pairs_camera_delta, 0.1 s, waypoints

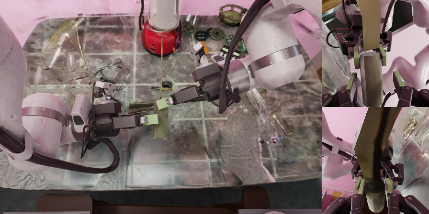R 2 -8 582, -94 33 -1, -1 -1 100, 39. L -6 28 577, 98 -11 -16, -16 0 -99, 68. Camera 715, 1 -42 -91

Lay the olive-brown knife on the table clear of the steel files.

R: rotation rx=-0.5 ry=+0.5 rz=-0.1 grip=-38 | L: position x=+6 y=-4 z=+3 rotation rx=-0.3 ry=-1.5 rz=+0.4 grip=+1
